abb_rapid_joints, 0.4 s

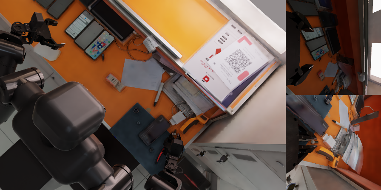R joints 45 -34 -9 -124 -17 26 21, 311 -280 26, 65 39 -65, 52 -85 0, 20. L joints 45 12 54 -140 9 44 -65, 249 430 180, 73 -32 -61, -39 -92 3, 107. Camera 173 -193 1317, 13 13 -98, 72 -69 0
T_ROB_R: MoveAbsJ [44.8,-34.1,-8.6,-124.1,-17.0,25.9,21.2], vmax, fine, tool0;
T_ROB_R: g_MoveTo 20.1;
T_ROB_L: MoveAbsJ [45.0,11.9,54.3,-140.1,8.9,43.8,-64.6], vmax, fine, tool0;
T_ROB_L: g_MoveTo 107.4;

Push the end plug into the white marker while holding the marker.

T_ROB_R: MoveAbsJ [44.0,-33.9,-7.4,-122.7,-16.5,25.2,21.0], vmax, fine, tool0;
T_ROB_R: g_MoveTo 18.9;
